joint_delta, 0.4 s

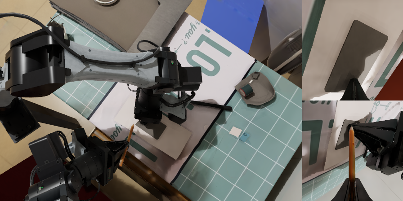R joints 78 107 71 -44 50 -50, 201 20 99, 77 -4 -63, 54 57 62, 7. L joints -31 131 97 -69 27 14, 281 47 16, -41 -29 -86, -57 -66 49, 0. Camera 253 -23 822, 9 13 -99, 81 -59 0

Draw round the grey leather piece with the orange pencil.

R501470503470505503493 L497479514474527498500
